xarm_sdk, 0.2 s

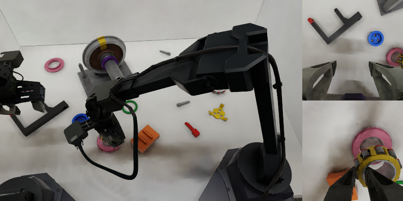R 190 82 86, -1 1 -100, 92 39 -1, 11. L 250 294 196, 14 1 -99, -2 -100 -1, 62. Camera -119 -3 715, 56 -8 -83, -15 -99 -1
right.set_servo_cartesian([190.1, 82.1, 86.0, -179.6, -0.6, 113.1])
right.set_gripper_position(140)
left.set_servo_cartesian([250.4, 293.8, 196.5, -179.3, -8.1, -1.3])
left.set_gripper_position(781)

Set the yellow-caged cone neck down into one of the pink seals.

right.set_gripper_position(0)
left.set_servo_cartesian([259.4, 292.8, 203.6, -179.5, -9.0, -1.1])
left.set_gripper_position(787)
